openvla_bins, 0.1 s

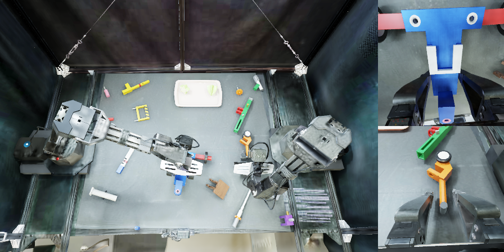R 249 111 999, 1 -58 81, 100 1 0, 30. L -31 196 946, -1 41 91, 99 14 -5, 44. Camera 974, 2 -41 -91

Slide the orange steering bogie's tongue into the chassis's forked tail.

128 127 129 128 128 128 121 128 128 128 128 128 128 0
